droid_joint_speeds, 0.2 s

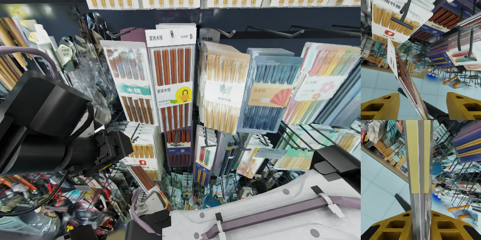R joints 97 85 62 -76 32 58, 59 -4 924, 53 -6 -84, 55 -73 40, 9. L joints -42 47 75 -78 -10 -59, 154 129 1095, 59 -29 -75, 20 -86 48, 44. Camera -62 -26 1365, 79 3 -61, 2 -100 -1

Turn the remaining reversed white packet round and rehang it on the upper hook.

[0.00, 0.00, 0.00, 0.00, 0.00, 0.00, 1.00, -0.66, 0.20, -0.10, -0.24, -0.42, -0.95, 0.52]
